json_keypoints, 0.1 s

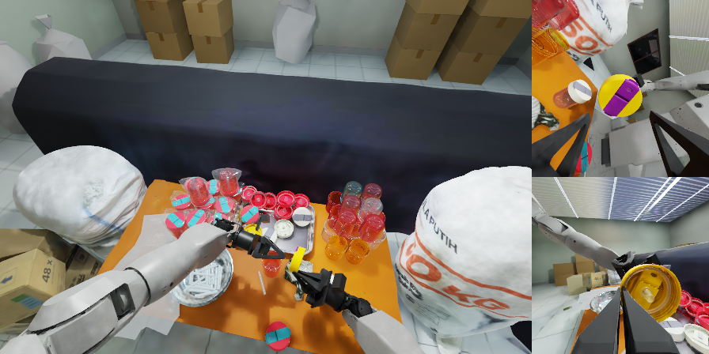R 409 -28 247, 41 84 35, 91 -41 -8, 3. L 465 18 242, -40 -92 0, -38 17 91, 89. Base. Camera 158 60 965, 66 1 -75, 0 -100 0
{"right": {"points": [359.1, -128.6, 205.2, 398.4, -22.8, 247.6, 419.1, -32.2, 245.7]}, "left": {"points": [513.4, 127.8, 242.8, 444.0, 27.1, 291.9, 485.9, 8.9, 193.0]}, "base": [0.0, 0.0, 0.000]}

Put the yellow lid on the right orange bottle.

{"right": {"points": [357.6, -126.7, 204.6, 398.0, -21.5, 247.0, 416.2, -29.7, 245.3]}, "left": {"points": [514.4, 129.0, 243.4, 444.8, 28.2, 292.5, 487.6, 10.0, 193.1]}}
